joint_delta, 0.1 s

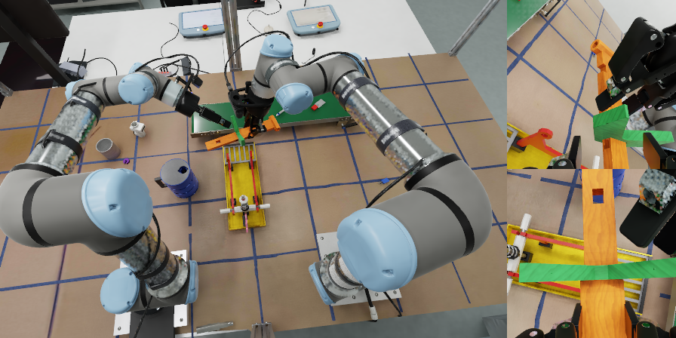R joints 105 -85 94 -98 -73 -89, 452 -34 276, -7 26 -96, 97 25 0, 38. L joints -90 -105 -92 -109 38 73, 476 37 297, -35 -82 -46, -62 -17 77, 58. Camera -36 -11 1019, 42 -3 -91, -11 -99 -2

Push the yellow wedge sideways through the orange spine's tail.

R500500500500500500462 L505500506491503506501
